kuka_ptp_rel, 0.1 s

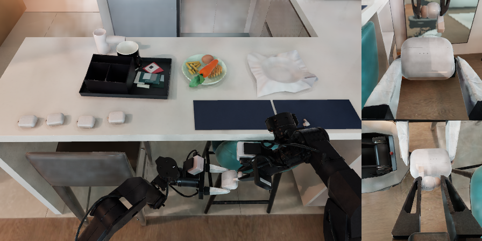R joints 12 118 -106 68 34 -70, 334 -168 87, 5 58 -82, 100 -8 0, 23. L joints -39 152 -77 -82 -53 -11, 341 -130 34, -6 -100 7, -100 6 1, 60. Camera 1 2 749, 62 1 -79, 4 -100 1

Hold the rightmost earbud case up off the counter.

R: GRIP(0.0)
L: PTP_REL {A1 0.01, A2 -0.01, A3 0.07, A4 -0.08, A5 -0.05, A6 -0.02}
L: GRIP(19.1)
